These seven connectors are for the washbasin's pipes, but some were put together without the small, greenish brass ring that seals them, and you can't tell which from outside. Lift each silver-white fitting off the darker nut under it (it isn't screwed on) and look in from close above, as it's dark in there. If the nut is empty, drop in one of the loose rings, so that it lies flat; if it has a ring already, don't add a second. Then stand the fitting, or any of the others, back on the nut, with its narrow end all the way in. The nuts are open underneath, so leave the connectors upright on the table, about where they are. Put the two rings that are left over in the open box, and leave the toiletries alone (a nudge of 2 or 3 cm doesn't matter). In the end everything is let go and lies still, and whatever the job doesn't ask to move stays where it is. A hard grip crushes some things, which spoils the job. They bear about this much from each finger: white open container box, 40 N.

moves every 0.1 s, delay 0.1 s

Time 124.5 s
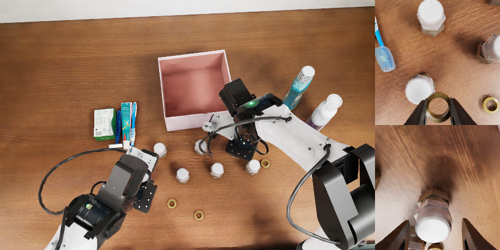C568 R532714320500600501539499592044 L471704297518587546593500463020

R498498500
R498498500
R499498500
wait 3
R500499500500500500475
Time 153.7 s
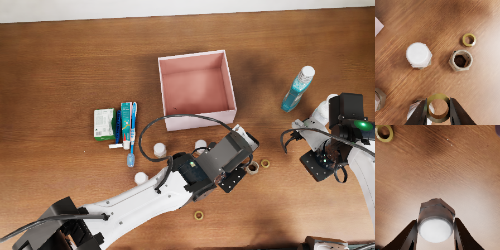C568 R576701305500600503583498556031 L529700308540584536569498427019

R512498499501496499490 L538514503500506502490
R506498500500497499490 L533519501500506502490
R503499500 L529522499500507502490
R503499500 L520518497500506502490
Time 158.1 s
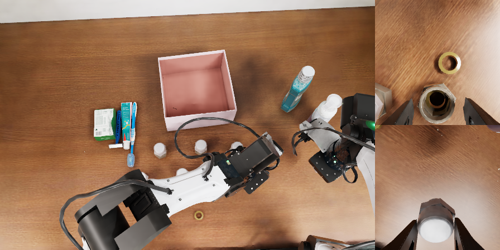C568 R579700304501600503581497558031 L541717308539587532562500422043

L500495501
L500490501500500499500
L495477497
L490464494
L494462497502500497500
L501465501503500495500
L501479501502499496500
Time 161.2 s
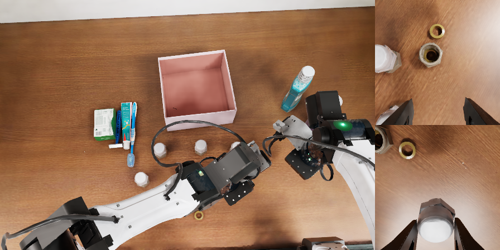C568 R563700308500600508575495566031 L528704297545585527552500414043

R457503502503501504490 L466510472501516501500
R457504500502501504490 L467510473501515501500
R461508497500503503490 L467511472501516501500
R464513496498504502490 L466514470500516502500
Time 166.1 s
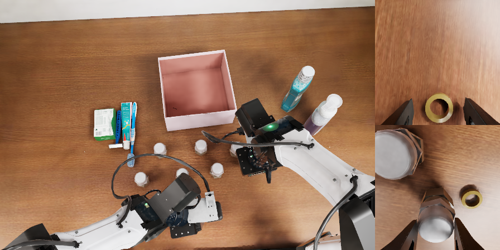C568 R541714308500600500597500524031 L505722278549587508516500401043

hold
R500499501500500500514 L500500500500500500467
R500499502500500500514 L500500500500500500467
R499499502500500500511 L500500500500500500483
R499499502 L500500500499500500492
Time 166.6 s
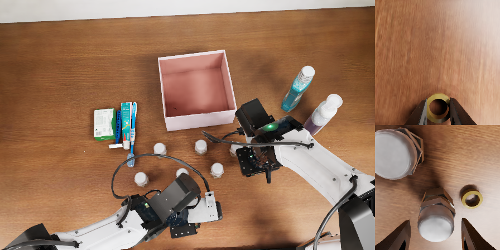C568 R541714308500600500597500524044 L505722278549587508516500401019

R500498502 L500500500500500500492
R500498501 L500499499500500500492
R500495500501500501500 L504488502501500499490
R500492500502500501500 L507478506501499498490
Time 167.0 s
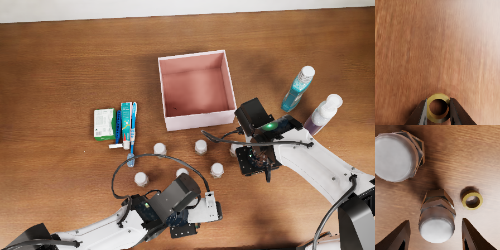C568 R540714308500600500597500524044 L505722278548587508516500401019

R500487501504500502500 L509462507502497496490
R500482501506500503500 L514449509504494494490
R499482502506500503500 L515452510505494493490
R499483503505505503500 L513452510504492494490
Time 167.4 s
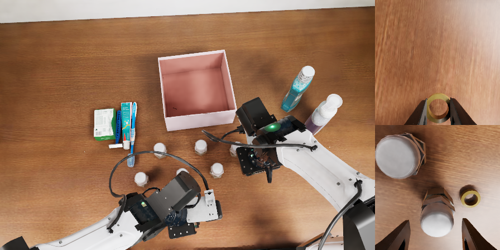C568 R540710309498600504597501524044 L505713278548587510518501402019

R498485504503510502500 L507452508501490497490
R497483507503514503500 L508445509502489496490
R499483508503516503500 L510445522503487494490
R502486507503518502500 L508452532503486494490
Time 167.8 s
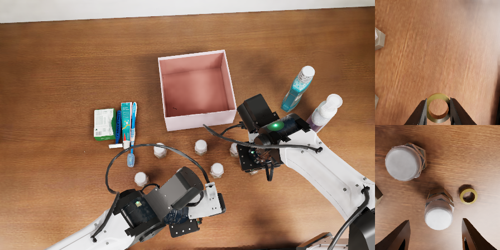C568 R539707310497600506599502514044 L505701279547587513526500404019

R504487506503518502500 L505458538502486496490
R503490504502514502500 L503471530501489497490
R506491504502514502500 L504480533501490498490
R509492504502516501500 L503487538501490499490
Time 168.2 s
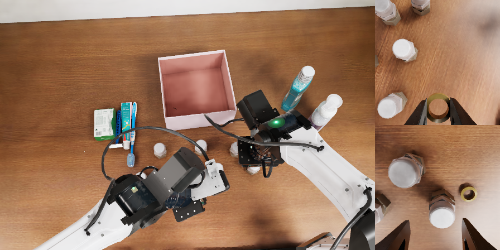C568 R539705311497600507600503501044 L506693289547586519537501407019

R511493504501518501500 L503487547501489499490
R508493503502514501500 L503487534502492498490
R510496500501514501500 L505486536503492497490
R512500496499515500500 L506485541503491497490
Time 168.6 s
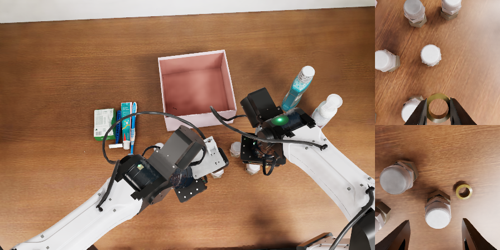C568 R541705312497600507599504487044 L506693299544587522545500411019

R515503493498517500500 L506486551503489497490
R512503492498513499500 L504487538503492497490
R511504493498513499500 L504487538503492497490
R511503494498515500500 L504486542503491497490
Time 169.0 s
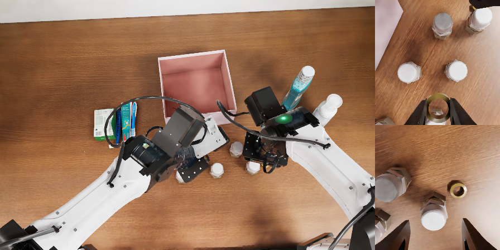C568 R543705312498600506597504474044 L507693310542587526552500415019

R513504495498517500500 L505486551503489497490
R511504494498513500500 L503488538502491498490
R511505494498514500500 L503487538502490498490
R511506494498515500500 L503486543502489497490
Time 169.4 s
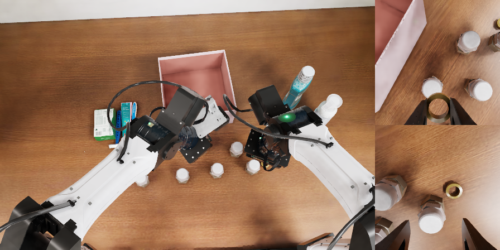C568 R544705313498600506592504462044 L508693322540587530559501419019

R511507493498517500500 L502487551502487498490
R509506492497513500500 L500490537502490498490
R509507493498514500500 L500491536502490499490
R509508494498515500500 L500489541501490498490
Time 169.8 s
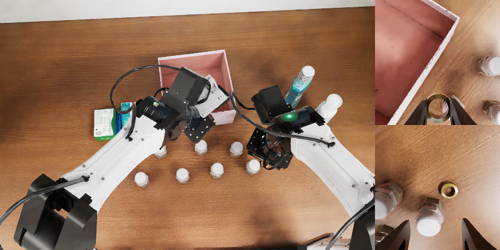C568 R546705313498600506587504450044 L509692333538586534566501424019

R509510494498517500500 L501488550501488498490
R509511495498518500500 L498491551501486499490
R508512495498519500500 L499491550501486499490
R508513495498519500500 L499491550501486498490
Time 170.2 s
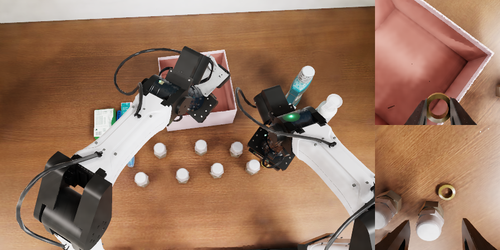C568 R547706313498600506578505437044 L510692348534586538573501432019

R508514494497519500500 L498493551501486498490
R508514494497520500500 L497495551501486498490
R508514494497520500500 L497497549501486499490
R507514493497520500500 L497508543501486499490
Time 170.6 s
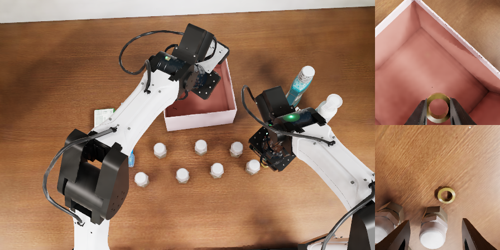C568 R548708313498600506566506425044 L510692363530586541580500440019

R507515493497520500500 L497518538502486499490
R507515493497519500500 L497525533501486499490
R507514493497518500500 L496530524500488499490
R506513493497517500500 L495528515500490499490
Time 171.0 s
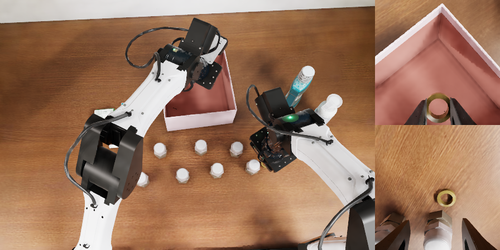C568 R548711314498600506552506415044 L511703372526586543586500449019

R506512493498515500500 L494525508500492499490
R506512492497513500500 L492527502498493501490
R506511492497511500500 L492529500497494502490
R506510492497508500500 L493522500497496501490
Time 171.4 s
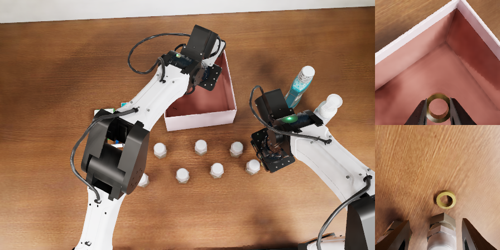C568 R548712314498600506541506409044 L510709373524586546588500453019

R506511492498507500500 L494518500498496501490
R506513492498507500500 L495515501499497500490
R506513492497506500500 L495516501499497501490
R505512492497506500500 L494517500498497501490
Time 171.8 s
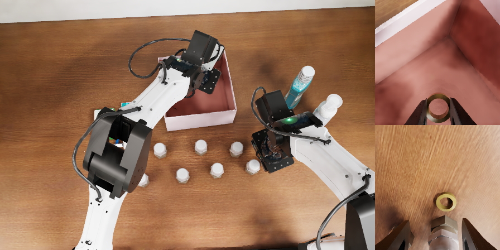C568 R548713314498600507537507407044 L510712373524586546588500453019

R505512493497505500500 L494517500498497501490
R505512492497505500500 L494517500498497501490
R505513492497505500500 L495516500498497501490
R505511491497504499500 L495514501498497501490
